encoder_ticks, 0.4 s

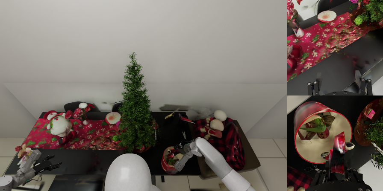R joints 23 95 -20 -125 -2 -25 65, 345 -276 245, 29 25 -92, 44 82 36, 28. L joints 81 51 -84 -97 -53 15 -69, 260 524 292, 70 -42 -57, -52 -85 -1, 71. Camera -73 -36 1238, 69 0 -72, 0 -100 0
2309,3129,1820,626,2022,1765,2785,28,2971,2633,1096,950,1450,2216,1260,71

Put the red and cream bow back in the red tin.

2278,3103,1797,610,1961,1816,2773,0,2971,2633,1096,950,1450,2216,1260,71
